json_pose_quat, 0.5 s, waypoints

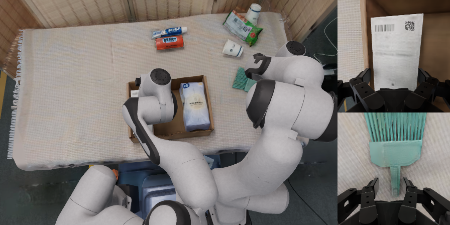R 462 -502 52, 0 -1 -100, 87 -49 0, 45. L 374 84 106, -1 30 -95, 2 -95 -30, 85. Camera 9 -17 1184, 30 -2 -95, -9 -100 -1
{"right": {"position": [0.462, -0.502, 0.052], "rotation": [0.003, 0.863, 0.505, -0.003], "gripper": 0.045}, "left": {"position": [0.374, 0.084, 0.106], "rotation": [0.151, -0.988, -0.012, 0.002], "gripper": 0.085}}

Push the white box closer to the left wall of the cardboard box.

{"right": {"position": [0.474, -0.505, 0.022], "rotation": [-0.002, 0.863, 0.505, 0.002]}, "left": {"position": [0.375, 0.084, 0.106]}}
